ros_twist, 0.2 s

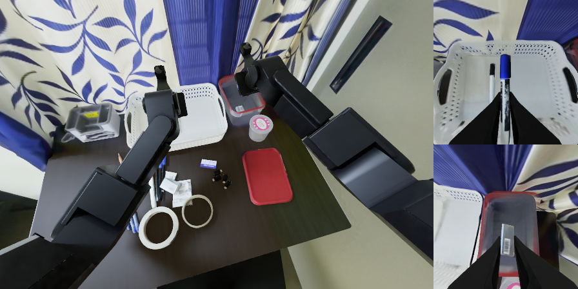R 693 -67 128, 54 20 -82, 35 -94 1, 22. L 604 172 121, 61 13 -78, 20 -98 0, 15. Base. Camera 220 24 553, 50 0 -86, 0 -100 0

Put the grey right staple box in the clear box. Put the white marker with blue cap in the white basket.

right_twist: {linear: {x: 0.118, y: 0.007, z: -0.051}, angular: {x: -0.05, y: 0.14, z: -0.19}}
right_gripper: {position: 0.012}
left_twist: {linear: {x: 0.089, y: -0.029, z: -0.058}, angular: {x: -0.01, y: 0.13, z: -0.01}}
left_gripper: {position: 0.008}
cmd_vel: {linear: {x: 0.000, y: 0.000}, angular: {z: 0.00}}
